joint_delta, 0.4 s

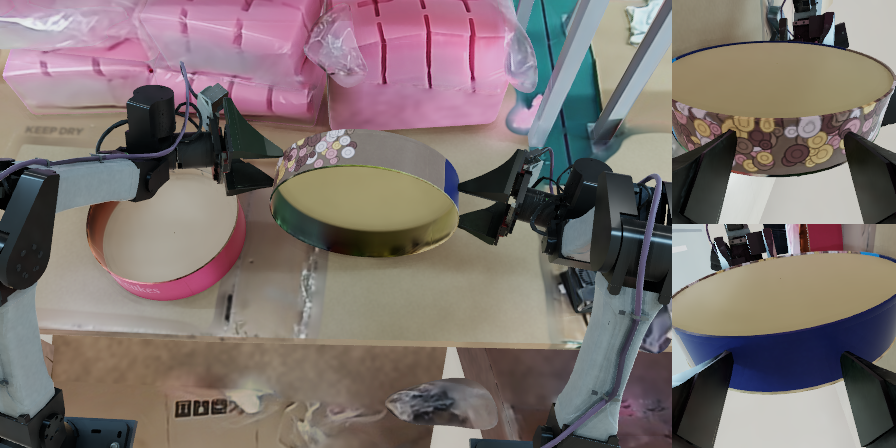R joints -10 134 56 56 -79 76, 402 -244 156, 34 94 -7, -13 -2 -99, 87. L joints -15 122 71 24 56 -62, 426 73 216, 27 -93 -25, -2 -27 96, 87. Camera -86 -83 987, 47 5 -88, 5 -100 -3

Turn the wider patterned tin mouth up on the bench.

R510521511587502526500 L469524507507527481500
